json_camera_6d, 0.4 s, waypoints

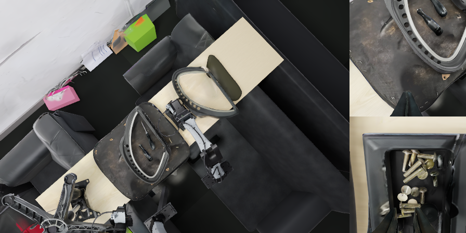R 18 -10 1401, -15 -4 99, 70 -71 8, 17. L -261 467 1147, -1 -63 78, 100 -3 -1, 0. Camera 1466, 0 -8 -100
{"right": {"position": [0.018, -0.010, 1.401], "rotation": [-0.698, -0.703, -0.135, 0.699, -0.710, 0.083], "gripper": 0.017}, "left": {"position": [-0.261, 0.467, 1.147], "rotation": [-0.029, -0.776, -0.631, 1.000, -0.028, -0.012], "gripper": 0.000}}

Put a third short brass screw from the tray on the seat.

{"right": {"position": [0.024, -0.028, 1.416], "rotation": [-0.733, -0.674, -0.092, 0.673, -0.738, 0.052], "gripper": 0.017}, "left": {"position": [-0.261, 0.467, 1.146], "rotation": [-0.028, -0.775, -0.632, 1.000, -0.027, -0.012], "gripper": 0.000}}
